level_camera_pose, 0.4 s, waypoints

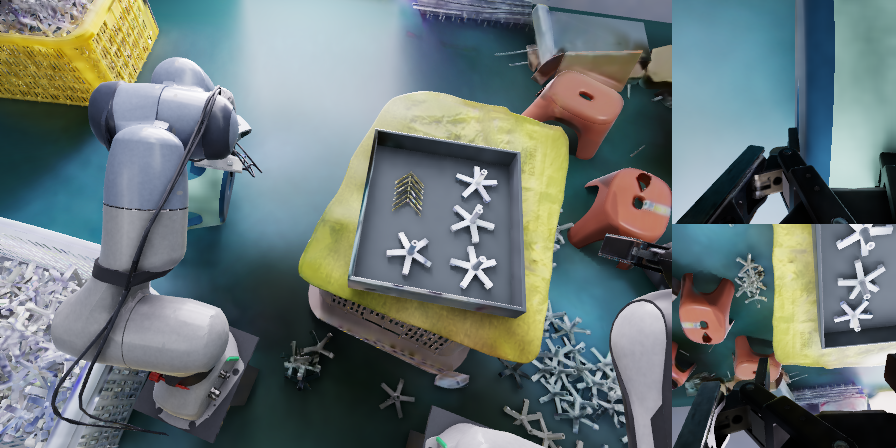R 455 537 198, 17 87 46, -95 1 33, 88. L -358 1092 690, -20 98 -6, -98 -19 5, 47. Camera 1322, 1 91 42, 100 -1 0
R614634299517587546405501533088 L411773422480598494402481505047

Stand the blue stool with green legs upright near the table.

L413752412507595469404498474006
